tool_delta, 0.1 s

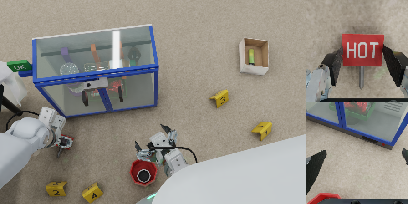R -18 1003 268, -44 56 70, 85 0 53, 100. L -332 1141 273, 5 98 18, 96 0 -29, 56. Camera 1172, 0 94 35, 100 0 0

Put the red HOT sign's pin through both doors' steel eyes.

R500500500500500500501 L515509451503510498459
